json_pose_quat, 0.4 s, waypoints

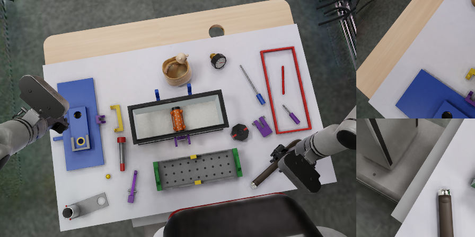R 148 -249 45, -13 21 -97, 85 53 0, 31. L 366 296 171, 37 -10 -93, -77 -59 -24, 15. Camera 155 35 984, 18 -3 -98, -17 -98 0
{"right": {"position": [0.148, -0.249, 0.045], "rotation": [0.111, -0.483, -0.866, -0.062], "gripper": 0.031}, "left": {"position": [0.366, 0.296, 0.171], "rotation": [0.042, -0.872, 0.450, -0.189], "gripper": 0.015}}

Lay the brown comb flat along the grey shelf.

{"right": {"position": [0.138, -0.235, 0.017], "rotation": [0.117, -0.482, -0.866, -0.064]}, "left": {"gripper": 0.014}}
